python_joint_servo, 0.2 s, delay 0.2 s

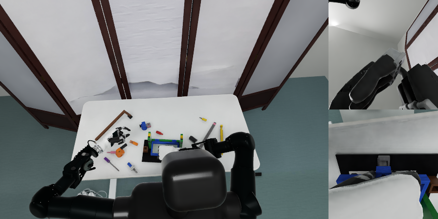R joints 85 -14 -23 96 -120 -2 -10, 328 30 59, 13 1 -99, 9 100 2, 26, tips -18 139 186, -13 181 189, -25 143 149, -46 148 144, -68 151 138. L joints -31 71 -31 -98 8 -16 -15, 393 214 267, 14 -90 41, 94 0 -33, 26, tips 44 118 189, 45 184 194, 49 130 148, 69 134 140, 89 138 129. Camera -104 41 1182, 57 -2 -82, -4 -100 -1
right.servo_j([1.484, -0.251, -0.405, 1.680, -2.100, -0.029, -0.181])
right.gripper.move(0.026)
right.move_thumb(-0.018, 0.139, 0.186)
right.move_index(-0.013, 0.181, 0.189)
right.move_middle(-0.025, 0.143, 0.149)
right.move_ring(-0.046, 0.148, 0.144)
right.move_little(-0.068, 0.151, 0.138)
left.servo_j([-0.534, 1.232, -0.545, -1.709, 0.131, -0.273, -0.254])
left.gripper.move(0.026)
left.move_thumb(0.044, 0.118, 0.189)
left.move_index(0.045, 0.184, 0.194)
left.move_middle(0.049, 0.130, 0.148)
left.move_ring(0.069, 0.134, 0.140)
left.move_little(0.089, 0.138, 0.129)

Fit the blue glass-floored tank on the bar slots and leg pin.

right.servo_j([1.483, -0.244, -0.408, 1.667, -2.108, -0.027, -0.184])
right.gripper.move(0.000)
right.move_index(-0.013, 0.180, 0.189)
left.gripper.move(0.030)
left.move_index(0.045, 0.183, 0.194)
